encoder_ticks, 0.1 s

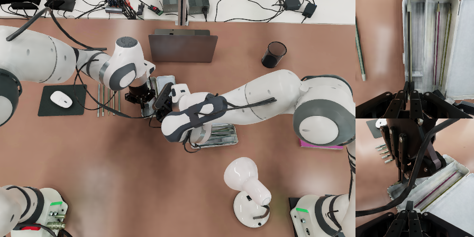R joints 33 52 32 -106 40 199 -63, 417 110 34, 28 60 -75, 91 -42 1, 1. L joints -27 28 -11 -119 -2 139 -46, 435 174 45, -15 -4 -99, 20 -98 0, 6. Camera -23 14 965, 39 0 -92, 3 -100 1
2429,2640,2409,847,2504,4309,1333,1,1745,2361,1924,696,2024,3634,1525,6

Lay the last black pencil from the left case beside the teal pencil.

2429,2640,2409,847,2504,4309,1333,0,1743,2365,1927,699,2027,3634,1519,0
